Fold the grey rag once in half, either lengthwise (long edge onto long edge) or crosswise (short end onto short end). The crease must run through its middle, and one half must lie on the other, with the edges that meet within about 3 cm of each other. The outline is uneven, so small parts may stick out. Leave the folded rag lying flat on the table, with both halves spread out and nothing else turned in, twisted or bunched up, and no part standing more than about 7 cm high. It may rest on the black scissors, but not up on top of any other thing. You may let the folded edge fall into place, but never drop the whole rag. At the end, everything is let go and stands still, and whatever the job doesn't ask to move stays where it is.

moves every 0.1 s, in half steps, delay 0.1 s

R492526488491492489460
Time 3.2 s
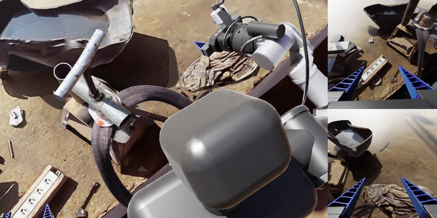C573 R531733390441560554568500574104e616703309 L404734249485559579598499519104e467680157

R487552475482486478460
R485562472479482476460
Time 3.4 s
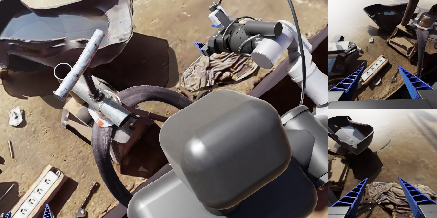C573 R530738388443567547564500577072e615702312 L404734249485559579598499519104e467680157

R483562471479482476460
R486562471480482474468
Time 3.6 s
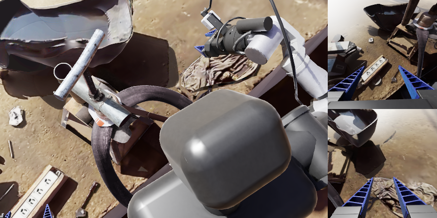C573 R528745385446575538559501581044e613701317 L404734249485559579598499519104e467680157

R484562470480482474483
R485562472478482474495
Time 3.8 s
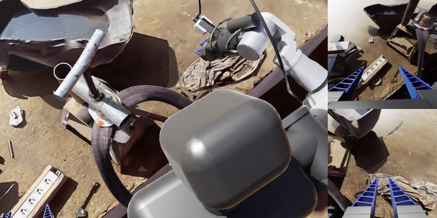C573 R527751381452583529553501585028e609700323 L404734249485559579598499519104e467680157

R485560472478482474500
R483560471479482476500
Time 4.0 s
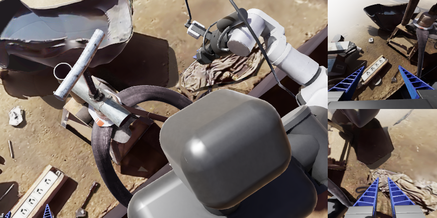C573 R525757379458589519548503588028e603700327 L404734249485559579598499519104e467680157

R483562468479482476500
R484562470478484474500
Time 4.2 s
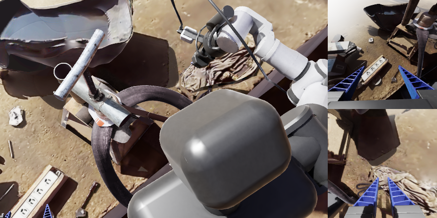C573 R524764375465593510542506590028e597700331 L404734249485559579598499519104e467680157

R484562470478484474500
R489536482487490485500
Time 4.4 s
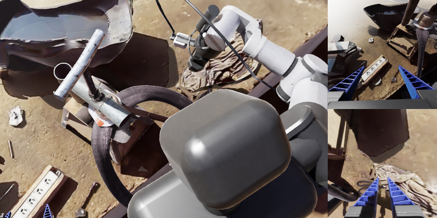C573 R522770372474596500537510592028e590700334 L404734249485559579598499519104e467680157

R492530485489492488500
R494536483488490484500
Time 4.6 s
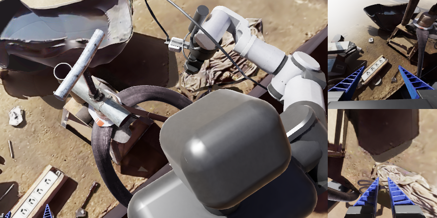C573 R522773371477597497535511593028e584701335 L404734249485559579598499519104e467680157

R491538481488488484500
R495522490492494490500
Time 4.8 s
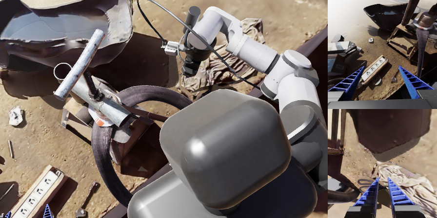C573 R520777369483598491532514594028e580701336 L404734249485559579598499519104e467680157

R497518492494496492500
R497520492494494492500
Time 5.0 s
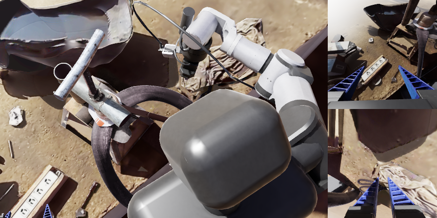C573 R520778368486598489531515594028e576701337 L404734249485559579598499519104e467680157

R495518490494494492500
R498514493494496492500
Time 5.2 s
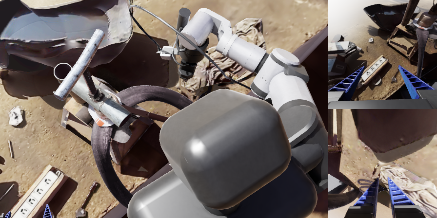C573 R519780367489598487529516594028e573701337 L404734249485559579598499519104e467680157

R498512493494496495500
R500512494496498496500e485490508
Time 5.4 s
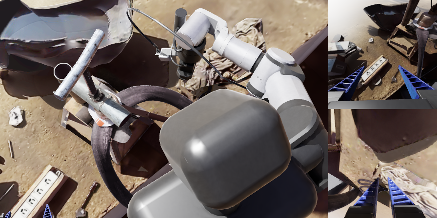C573 R519782366491598485528517594028e570700338 L404734249485559579598499519104e467680157

R500512494497498494500e485490508
R501512499498498493500
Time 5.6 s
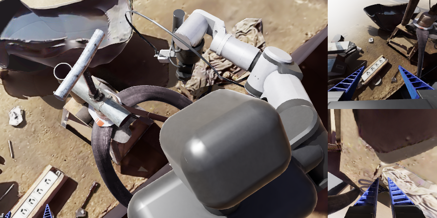C573 R519783366493598483528518594028e569699338 L404734249485559579598499519104e467680157

R498510496497498494500
R499504499
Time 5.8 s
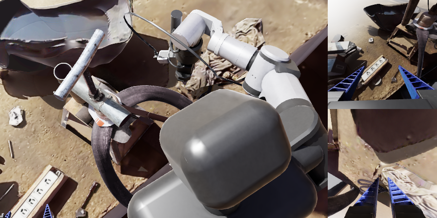C573 R519784365495598482528519594028e567699338 L404734249485559579598499519104e467680157

hold
hold
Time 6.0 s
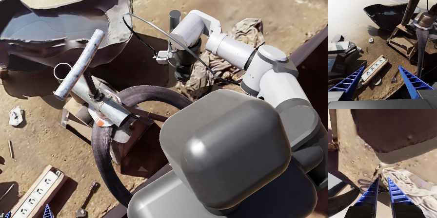C573 R519784365495598482528519594028e566699339 L404734249485559579598499519104e467680157

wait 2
R501506499
R500510497
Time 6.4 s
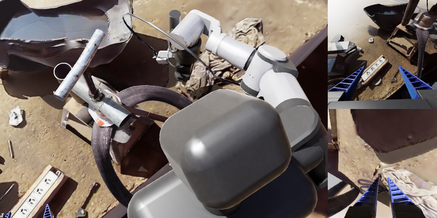C573 R519784365495598482528519594028e566699338 L404734249485559579598499519104e467680157

R500510497
R501512496
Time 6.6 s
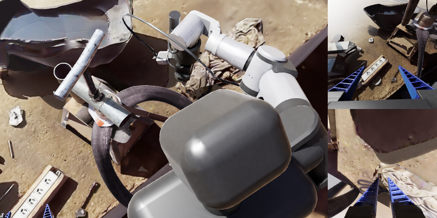C573 R518785365495598482528519594028e566699338 L404734249485559579598499519104e467680157

R503514497
R501512496
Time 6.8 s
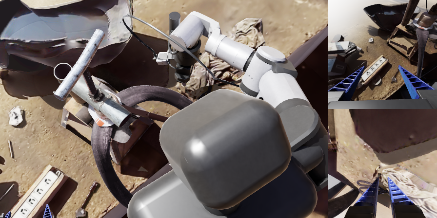C573 R519786365495598482527519594028e565700338 L404734249485559579598499519104e467680157

R501512499
R500514497
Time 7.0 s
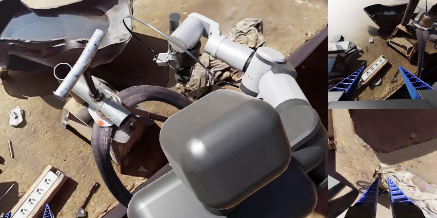C573 R519787364495598482527519594028e565700338 L404734249485559579598499519104e467680157

R503512497
R501512496
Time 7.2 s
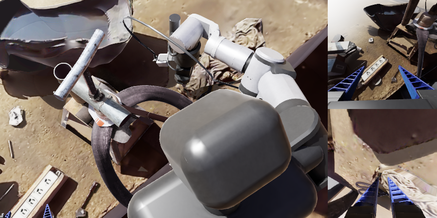C573 R519788364495598482528519594028e565700337 L404734249485559579598499519104e467680157

R500514497
R500514497
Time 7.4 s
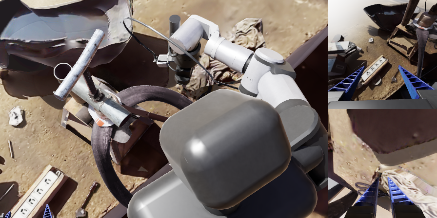C573 R519790364495598482527519594028e565701337 L404734249485559579598499519104e467680157

R500512497
R500512497
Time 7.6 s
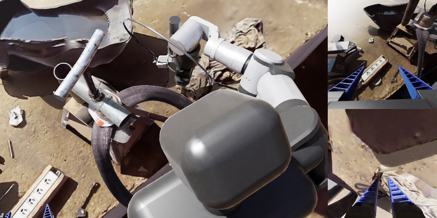C573 R519791364495598482528519594028e564701337 L404734249485559579598499519104e467680157

R500512497
R501514496
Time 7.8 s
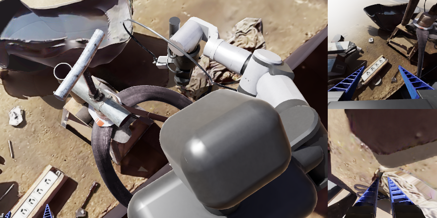C573 R518792364495598482528519594028e564701337 L404734249485559579598499519104e467680157

R501514496
R500500500
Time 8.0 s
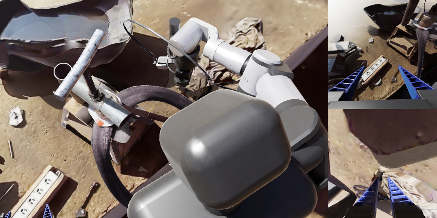C573 R518792364495598482528519594027e563701336 L404734249485559579598499519104e467680157

R500500500
R500500500
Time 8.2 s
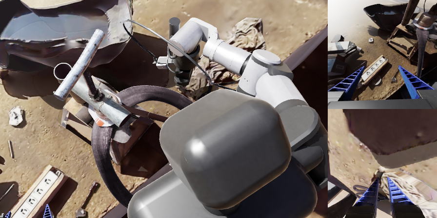C573 R518792364495598482528519594027e563701336 L404734249485559579598499519104e467680157

hold
R501504499500500500473
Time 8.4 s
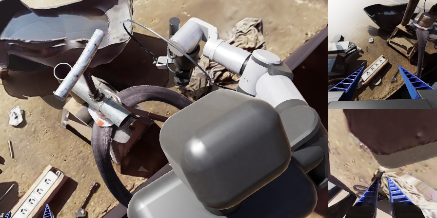C573 R518792364495598482528519594027e563701336 L404734249485559579598499519104e467680157

R501508499500500500473
R501508499500500500486
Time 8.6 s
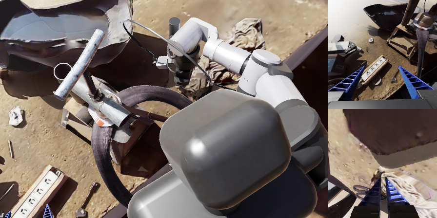C573 R518792364495598482527519594009e563701336 L404734249485559579598499519104e467680157

R501504499500500500491
R501502499500500500491
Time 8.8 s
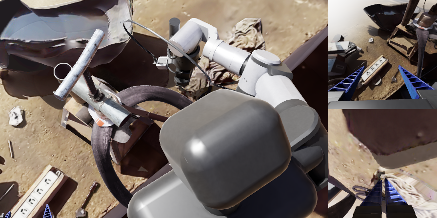C573 R518793364495598482527519594009e563701336 L404734249485559579598499519104e467680157

R501502499500500500491
hold
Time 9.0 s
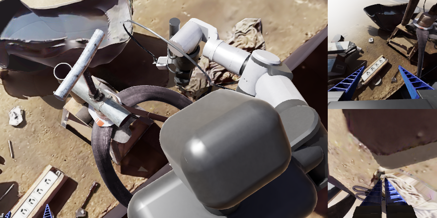C573 R518793364495598482527518594009e563701336 L404734249485559579598499519104e467680157

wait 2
R500484500502502507491
R501466501504502517491
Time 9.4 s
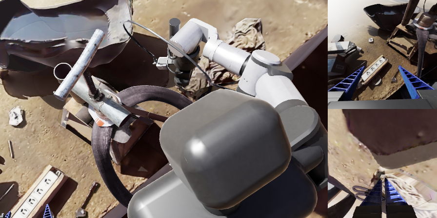C573 R518792364494598483527519594009e566702336 L404734249485559579598499519104e467680157

R503444506507504525491
R505432507508506529491
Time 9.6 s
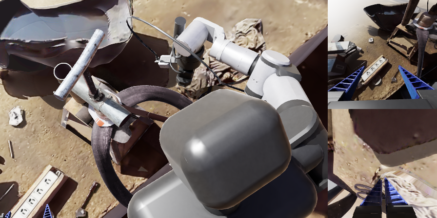C573 R519787364485598485527519594009e575702336 L404734249485559579598499519104e467680157

R502416507511508532491
R502408507513510531491
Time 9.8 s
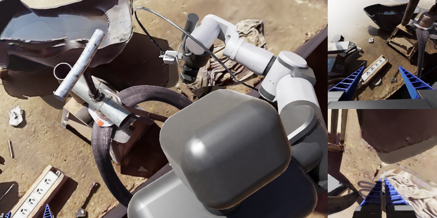C573 R520779364474596489528519594009e585701335 L404734249485559579598499519104e467680157

R502400507514514523492
R502396507514516521492
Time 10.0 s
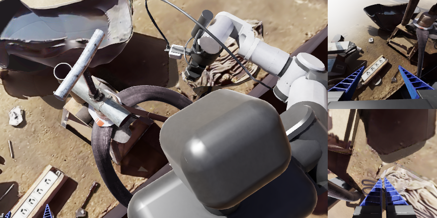C573 R520769365466594495532517593009e594699333 L404734249485559579598499519104e467680157

R502394510515516516492
R505394513516518512492
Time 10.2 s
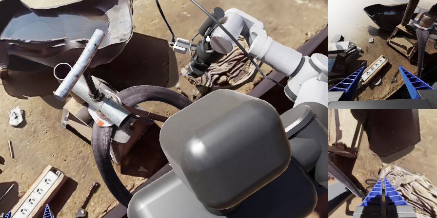C573 R521759366460592502537515592009e600697332 L404734249485559579598499519104e467680157

R511396515516520512492
R518398522516522509492
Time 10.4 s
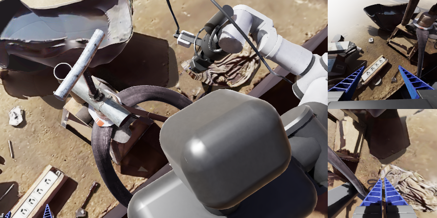C573 R522748367457590510544511589009e604693331 L404734249485559579598499519104e467680157

R528404531516524506492
R534406537516524506492
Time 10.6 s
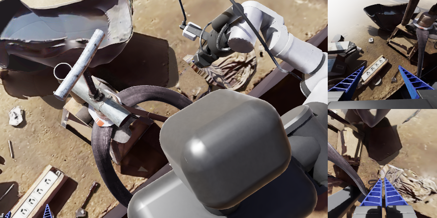C573 R524739370456588518551508585009e608690331 L404734249485559579598499519104e467680157

R522446523509514502492
R506480508
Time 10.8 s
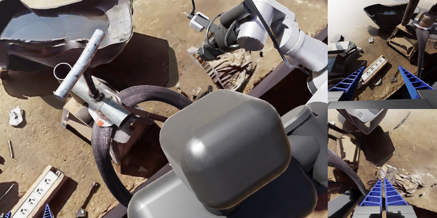C573 R527732373457587524556505582009e610688331 L404734249485559579598499519104e467680157

R499496501
hold
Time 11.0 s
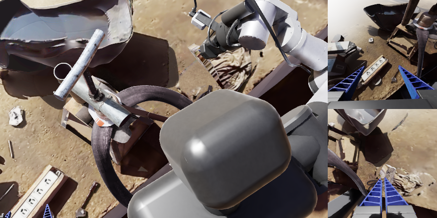C573 R527732373457587524556505582009e610687331 L404734249485559579598499519104e467680157

hold
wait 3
R512496511501510501492
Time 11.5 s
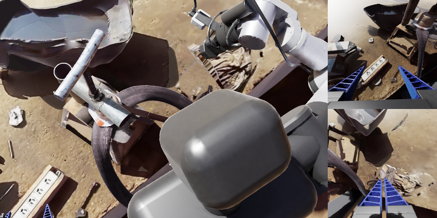C573 R527732373457587524556505583009e611687331 L404734249485559579598499519104e467680157

R522494523503518503492
R536492535503526503492
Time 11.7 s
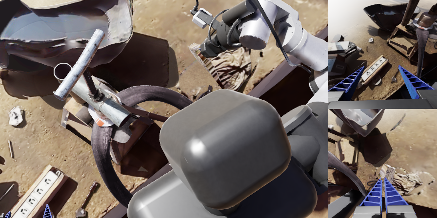C573 R530732375458586527562505579009e611687330 L404734249485559579598499519104e467680157

R545490543502532504492
R553492548502532504492
